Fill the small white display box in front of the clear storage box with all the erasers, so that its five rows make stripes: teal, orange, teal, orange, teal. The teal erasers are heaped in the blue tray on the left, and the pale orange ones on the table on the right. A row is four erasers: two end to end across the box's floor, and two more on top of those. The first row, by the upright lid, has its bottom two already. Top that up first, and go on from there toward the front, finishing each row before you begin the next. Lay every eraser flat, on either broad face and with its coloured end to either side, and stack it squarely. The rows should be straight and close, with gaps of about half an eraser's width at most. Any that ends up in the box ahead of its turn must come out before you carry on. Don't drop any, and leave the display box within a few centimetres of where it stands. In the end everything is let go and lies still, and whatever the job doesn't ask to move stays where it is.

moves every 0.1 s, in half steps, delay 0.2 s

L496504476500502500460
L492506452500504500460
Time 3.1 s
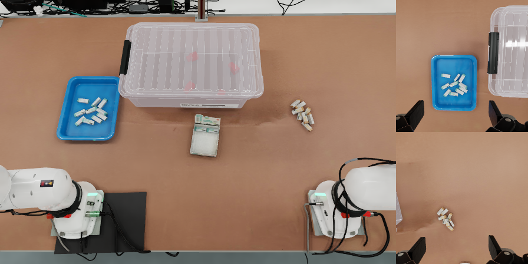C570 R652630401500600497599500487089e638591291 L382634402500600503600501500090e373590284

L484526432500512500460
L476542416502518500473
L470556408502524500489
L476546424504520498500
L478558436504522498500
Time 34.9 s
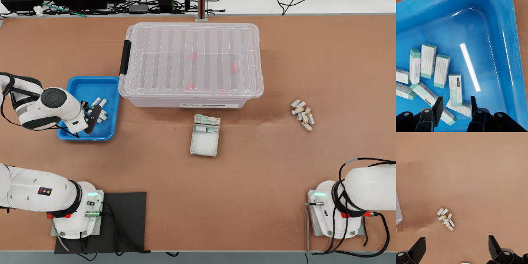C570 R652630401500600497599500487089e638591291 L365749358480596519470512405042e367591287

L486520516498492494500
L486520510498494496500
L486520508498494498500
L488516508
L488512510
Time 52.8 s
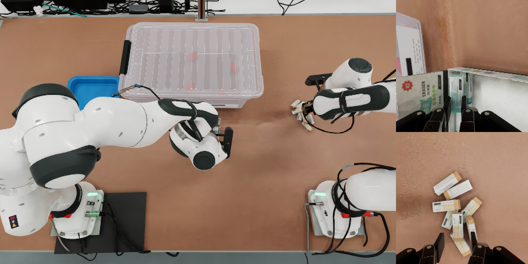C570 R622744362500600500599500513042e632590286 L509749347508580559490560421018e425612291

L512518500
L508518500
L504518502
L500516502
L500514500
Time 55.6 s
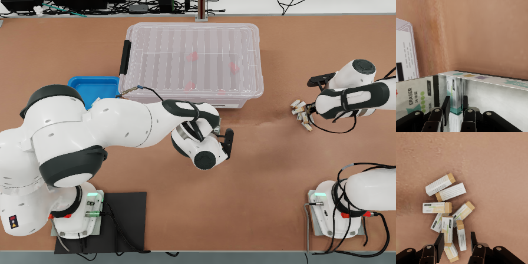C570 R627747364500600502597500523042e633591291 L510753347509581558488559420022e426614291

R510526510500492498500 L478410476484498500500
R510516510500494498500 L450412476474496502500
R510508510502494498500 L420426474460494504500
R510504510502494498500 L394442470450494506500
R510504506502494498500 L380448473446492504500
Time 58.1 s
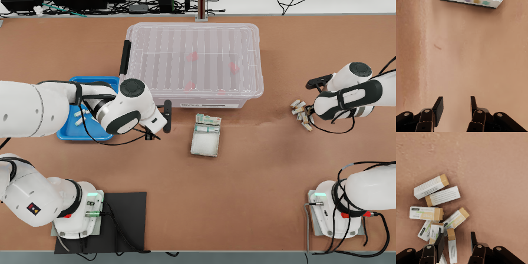C570 R629753366501600502596499528042e633594299 L447736338498600499502499400042e382590280

L404478492502494498500
L402480496502492496500
L402482500502492496500
L394484504502492498500
L410484500502494498500
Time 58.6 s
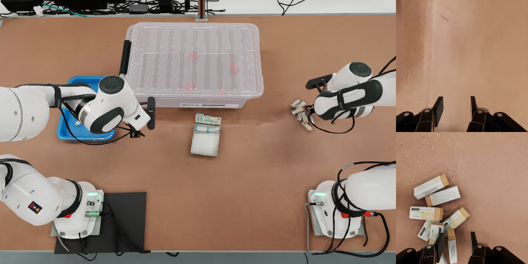C570 R629753366501600502596499528042e633594299 L432735341498600499506499400042e376589274

L408486506502494498500
L406488510502494498500
L398490516504494500500e474502450
L412490510504494500500e480502452
L412492514504494500500
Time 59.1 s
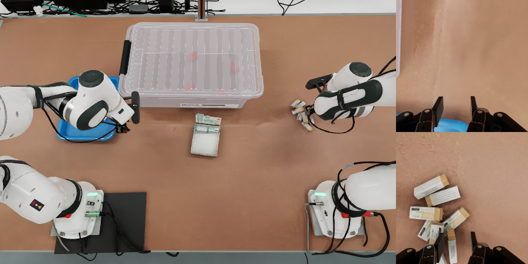C570 R629753366501600502596499528042e633594299 L418735346499600498511499401042e372589272

L412492516504494500500
L406494524502494500500
L422494516
L422498520502496500500
L424500524502496502500
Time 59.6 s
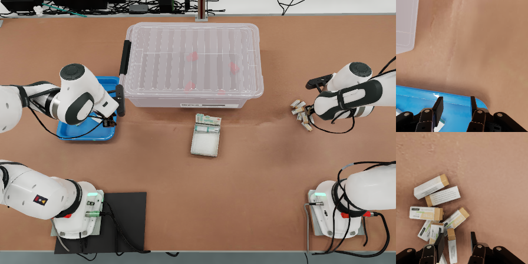C570 R629753366501600502596499528042e633594299 L403736352500600499516499401042e371589272

L420504530500494502500
L414510536500492502500
L412514542498492500500
L430512534498494502500
L434514532496492502500
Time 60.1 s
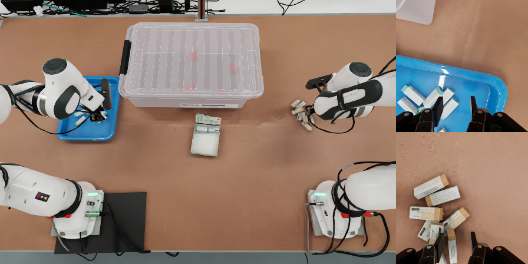C570 R629753366501600502596499528042e633594299 L389736359500600501520501402042e370589274

L438514532498492502500
L440514532498490500500
L438516530498490500500
L444516526498490500500
L454516522498488498500
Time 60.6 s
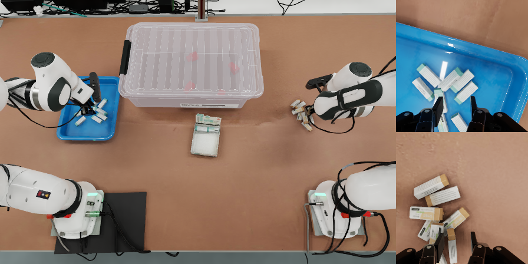C570 R629753366501600502596499528042e633594299 L376739367500600501527501404042e370590282

L472510512498492498500
L480510508498492498500
L484508506498490496500
L488506502498492496500
L488506502498490496500
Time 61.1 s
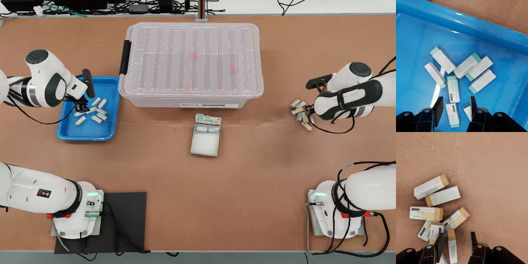C570 R629753366501600502596499528042e633594299 L368742372498600501532501405042e370591289

L490506500498492496500
L492508500498490496500
L496510498498492494500
L498514496498492494500
L500512494498494496500
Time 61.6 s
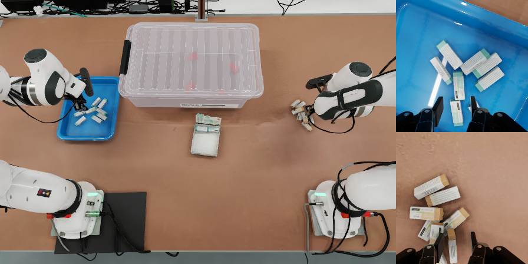C570 R629752366501600502596499528042e633594298 L365744374498600500536501407042e370592293

L502506492
L504500492
L506496492
L506492492
L506492490
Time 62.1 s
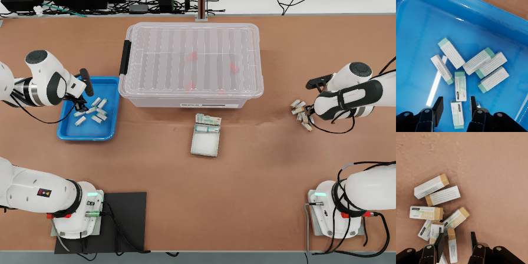C570 R629753366501600502596499528042e633594298 L364746374499600500538500407042e370593296

L506492490
L506492490
L506492490
L508492490
L506492490
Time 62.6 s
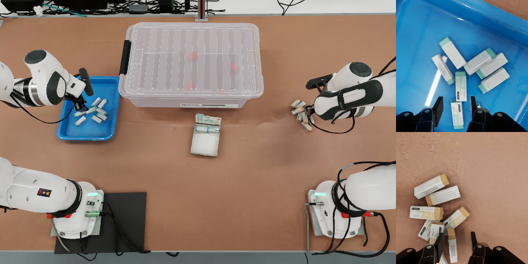C570 R629752366501600502596499528042e633594298 L364746374499600500540500408042e370593296

L506492490
L504494492
L502496494
L500498496
hold
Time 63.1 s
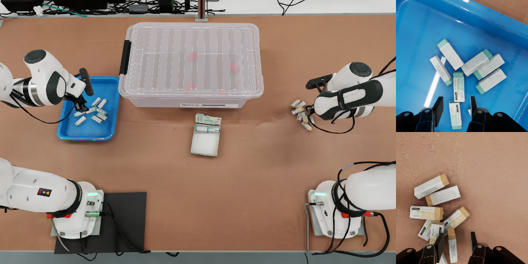C570 R629752366501600502596499528042e633594298 L365746374500600499539499408042e370593295

hold
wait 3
R506500502
R512500504498500502500
R518500506
R522500506
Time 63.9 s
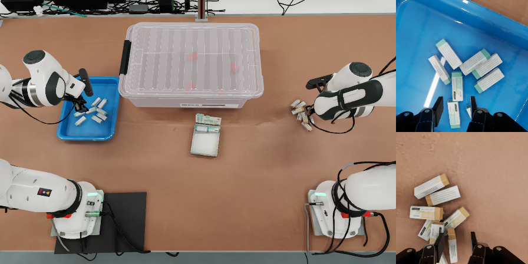C570 R629752366501600502596499527042e633594298 L365745373500600499539499408042e370593294

R526500510
R530498510
R530498512
R532496514
R524484512
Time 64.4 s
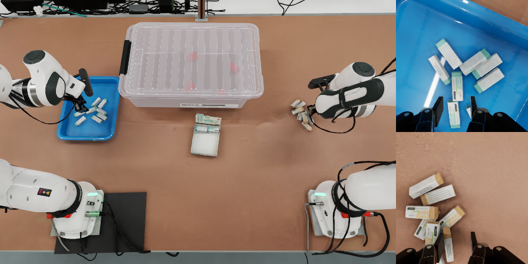C570 R631753366500600502597500526042e634593298 L365745373500600499539499408042e370593294

R516470510
R494468502498502502500
R476468496498506502500
R478478494
R468486490500508500500
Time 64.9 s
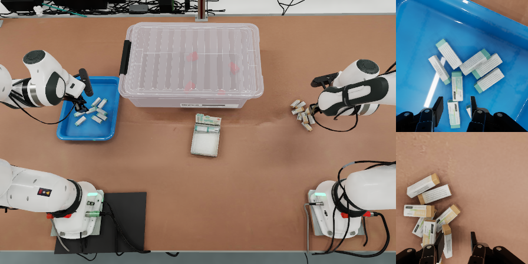C570 R632750366500600501597500525042e634593296 L365745373500600499539499408042e370593294

R466492486500510500500
R466494484500510500500
R474494488500508500500
R480492490500506500500
R484492492500506500500
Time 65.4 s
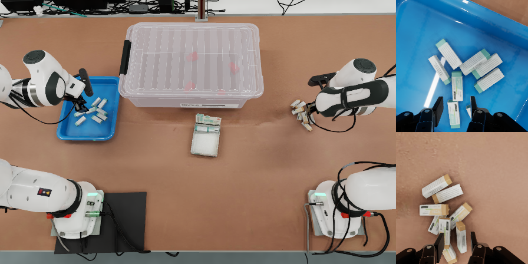C570 R626747365499600501598501520042e633592291 L365745373500600499539499408042e370593294

R484494492500506500500
R482494492498506500500
R480494492498506500500
R480494492498506500500
R486494496
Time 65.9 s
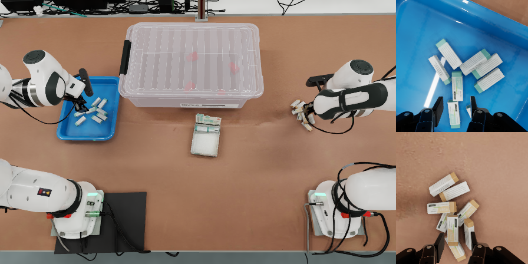C570 R623746363499600501599501517042e632591289 L365745373500600499539499408042e370593294

R492496496
R496496498
hold
hold
hold
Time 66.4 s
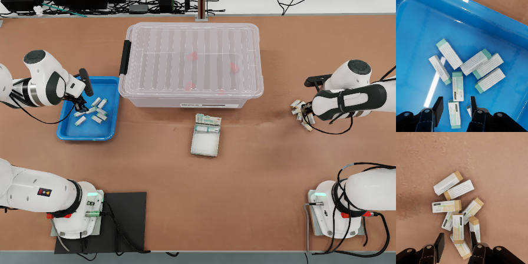C570 R621746362499600500599501515042e632591288 L365745373500600499539499408042e370593295

R498508496500500500484
R500516492498500500484
R500522490498500500486
R502526494
R500528500
R500530506
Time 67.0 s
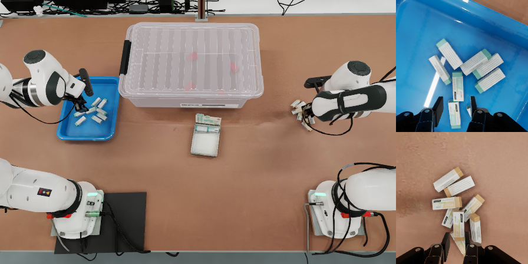C570 R621746361499600499599501514026e632591288 L365745373500600499539499408042e370593295

R500534506
R500536504500500500500
R500534504
R498532506
R498526510
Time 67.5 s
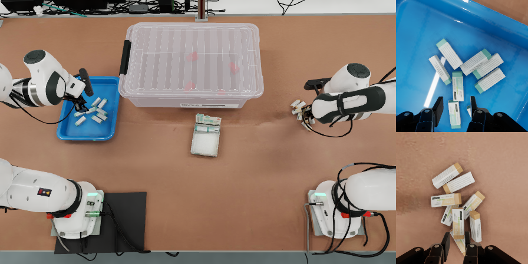C570 R622748359499600499599501514026e632591289 L365745373500600499539499408042e370593295

R498524512
R498522512
R498522512
R498522510
R500518508
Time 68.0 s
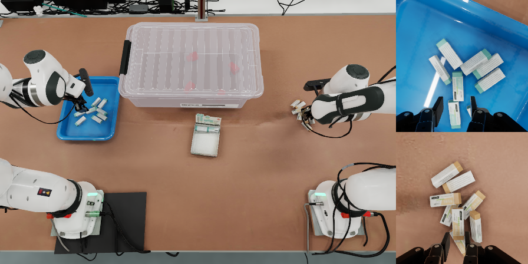C570 R622749359499600499599501514026e632591290 L365745373500600499539499408042e370593295

R500512508
R500504508
R500498506
R502494502
R502494498
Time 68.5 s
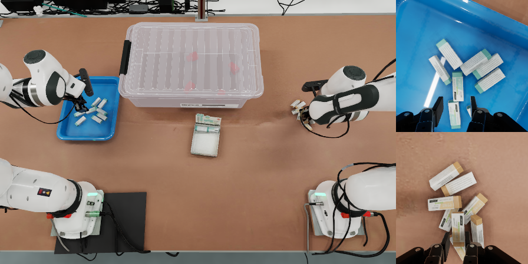C570 R621752360499600499599501514026e631593295 L365745373500600499539499408042e370593295

R502494496
R502496496
R502496496
R502496496
R502496496
R502496496
R502498496
R504502496
R504504496
R504508496
R504510496
R502514494
R502514496
R502512498
R502512500
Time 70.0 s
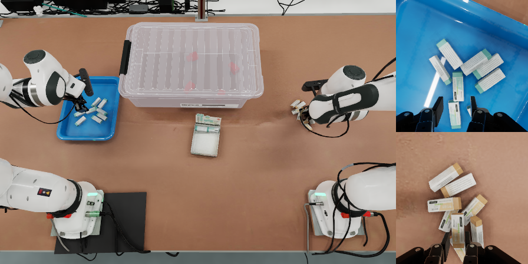C570 R621752360499600499599501514026e631593295 L365745373500600499539499408042e370593295

R502512500
R502512500
R502512500
R502510500
R502510500
R500508502
R500504502
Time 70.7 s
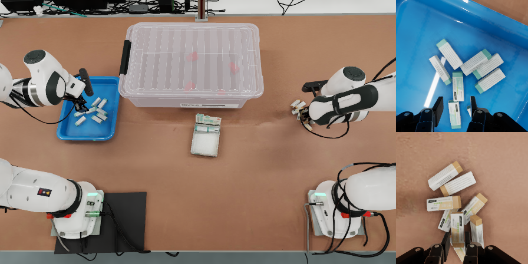C570 R621753360499600499599501514026e631593296 L365745373500600499539499408042e370593295

hold
hold
R500498504
R500498504
R500498504
R500498504
R500498504
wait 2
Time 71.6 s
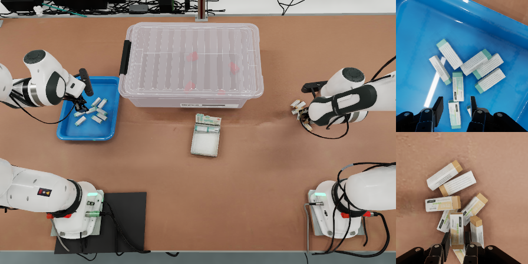C570 R622754360499600499599501514026e631593297 L365745373500600499539499408042e370593295

hold
hold
hold
R500500498498500500474
R500500498498500500474
R500500498498500500476
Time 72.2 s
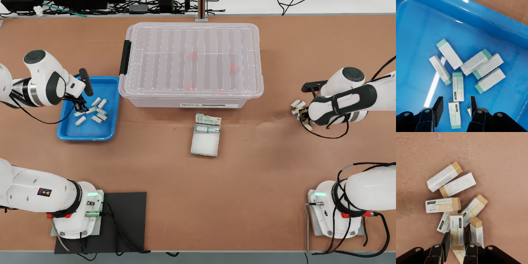C570 R622754360499600499599501514025e631593297 L365745373500600499539499408042e370593295

R500500498498500500482
R500500498500500500482
R500500500500500500482
R500476500
R500450500
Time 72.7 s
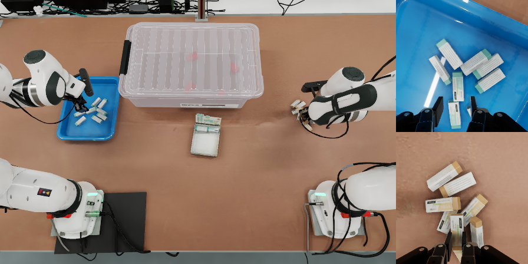C570 R622754360499600499599501514018e631593297 L365745373500600499539499408042e370593295

R476416490502496500490
R452384478504492500490
R426394464506486500490
R410418452508484500490
R404450442508482500490
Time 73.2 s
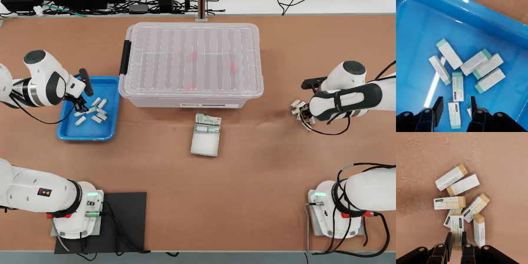C570 R619747360500600497599501517018e631591290 L365746373500600499539499408042e370593295

R428478444506488502490
R430488446504488502490
R428490450504488504490
R418488450504486504490
R430486456504488504490
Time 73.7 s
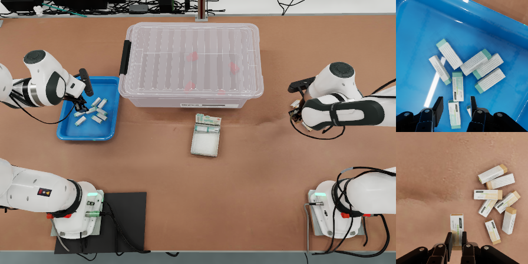C570 R603739353501600499596500529018e630589277 L365746373500600499539499408042e370593295

R428484456504488502490
R426482456504488502490
R418482452504486504490
R430482460504488504490
R426482462504488504490
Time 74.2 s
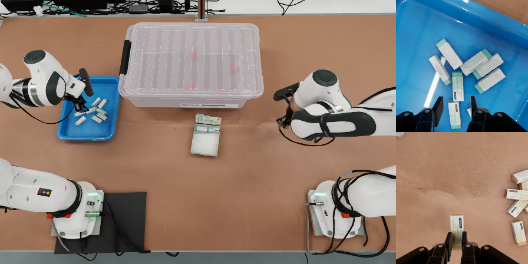C570 R589739346501600499592500540018e628589276 L365746373500600499539499408042e370593295

R422480464504488504490
R412482462502486504490
R424484466502490504490
R420488466500488502490
R416492466498488502490
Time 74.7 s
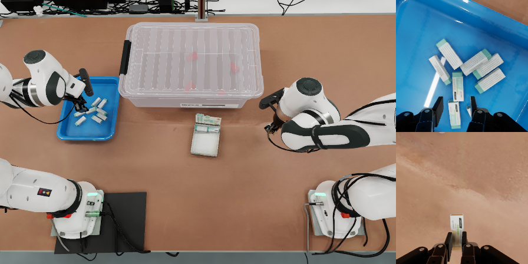C570 R575738340500600500587499550018e627590274 L365745373500600499539499408042e370593294

R406494464498486502490
R420498470498488502490
R416502474498486502490
R414504476498486500490
R404504478498484500490
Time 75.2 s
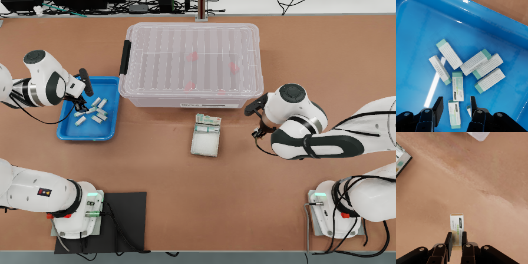C570 R561736334500600501581500558018e624590274 L365745373500600499539499408042e370593294

R416504480496486500490
R412506484496484500490
R408506488496482500490
R402506490498482500490
R396506494500478500490
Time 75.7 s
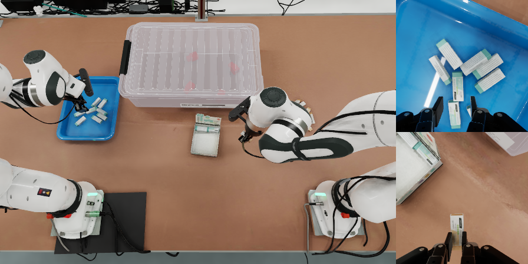C570 R547735331500600501574499567018e620591280 L365745373500600499539499408042e370593294

R394506500502474500490
R396508508512470498490
R398508512520470496490
R406512512526470494490
R414514510530470492490
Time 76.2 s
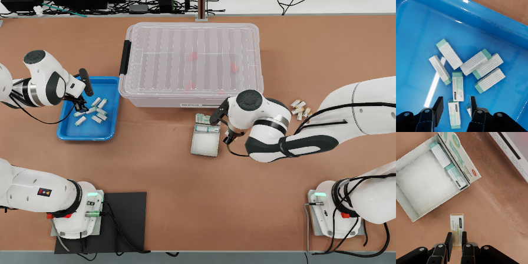C570 R531735333500600507562494578018e613594288 L365745373500600499539499408042e370593294

R424516512530470490490
R432518512530470488490
R450514506520478492490
R458516504520480492490
R464516504522480492490
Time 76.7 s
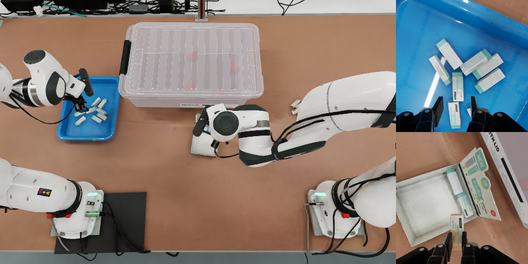C570 R518737336503596528544474586018e605599294 L365745373500600499539499408042e370593294

R470514502520482492490
R472516496518482490490
R476518494518482490490
R476518496520482490490
R480516492512488494490
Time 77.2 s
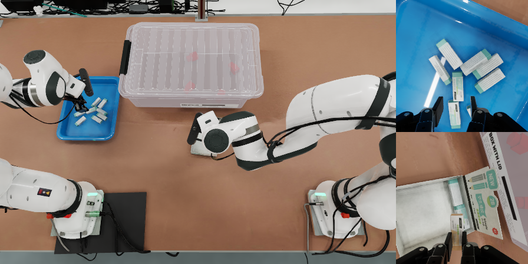C570 R514739338505591542530459586018e599602295 L365745373500600499539499408042e370593294

R484518492510490494490
R486518494510492494490
R488518494510492496490
R488516488506496498490
R490512486
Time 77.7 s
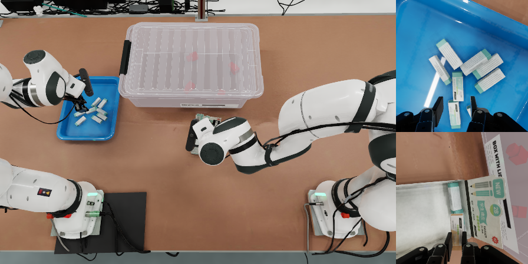C570 R513742340506586551521449583018e595604296 L365745373500600499539499408042e370593294

R490508486
R490504488
R492504488
R492504486
R492504488
R494504490
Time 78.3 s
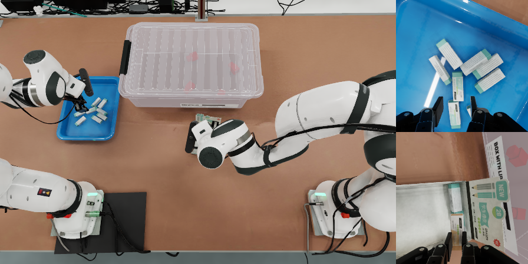C570 R512743339507585553519447583018e594605296 L365745373500600499539499408042e370593294

R496504494
hold
hold
hold
hold
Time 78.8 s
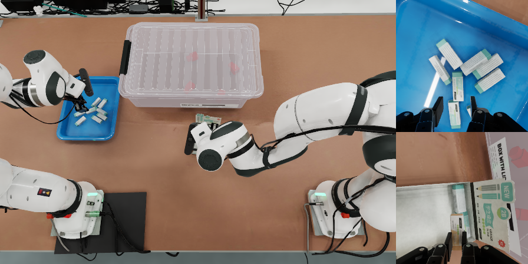C570 R511743338506585553519447583018e593605296 L365745373500600499539499408042e370593294

hold
R502506504
R502512506
R502520508500498502490
R502524510
R500526508498494502490
R498528506498494504490
R498526506496494504490
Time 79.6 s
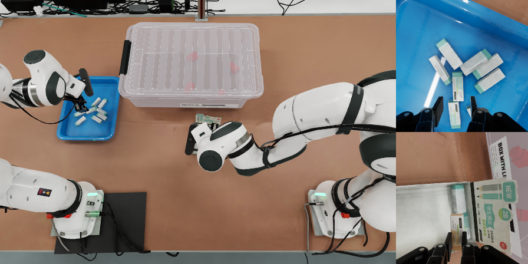C570 R512745339506584554519446582018e592606296 L365745373500600499539499408042e370593294

R498526504496494504490
R500524504496492502490
R500524502498492500490
R502524500496492498490
R502522500496492498490
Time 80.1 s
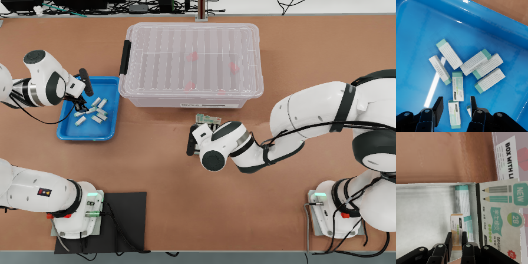C570 R511750340503584554516446583018e591608298 L365745373500600499539499408042e370593294

R504520500496494498490
R508516502496494496490
R510512504496496496490
R512510504496498494490
R512506504498498494490
